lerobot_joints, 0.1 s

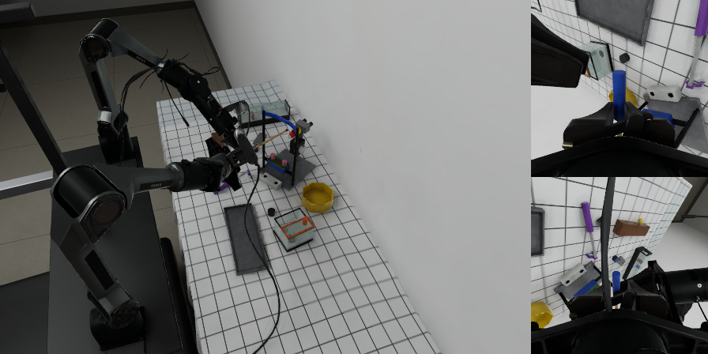R joints 32 90 -54 77 29 -43, 308 10 170, 33 75 -58, -32 67 67, 23. L joints -28 93 -54 -72 24 23, 357 55 153, 46 -61 -64, 0 72 -69, 12. Camera 199 -694 836, 20 67 -72, 96 -28 0
{"right_j1.pos": 31.9, "right_j2.pos": 90.2, "right_j3.pos": -54.0, "right_j4.pos": 76.6, "right_j5.pos": 28.6, "right_j6.pos": -42.8, "right_grip.pos": 23, "left_j1.pos": -28.2, "left_j2.pos": 92.7, "left_j3.pos": -54.0, "left_j4.pos": -72.1, "left_j5.pos": 24.0, "left_j6.pos": 23.5, "left_grip.pos": 12}

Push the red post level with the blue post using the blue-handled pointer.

{"right_j1.pos": 31.1, "right_j2.pos": 88.9, "right_j3.pos": -53.1, "right_j4.pos": 73.4, "right_j5.pos": 29.4, "right_j6.pos": -39.9, "right_grip.pos": 24, "left_j1.pos": -28.2, "left_j2.pos": 92.7, "left_j3.pos": -54.0, "left_j4.pos": -72.1, "left_j5.pos": 24.0, "left_j6.pos": 23.5, "left_grip.pos": 0}
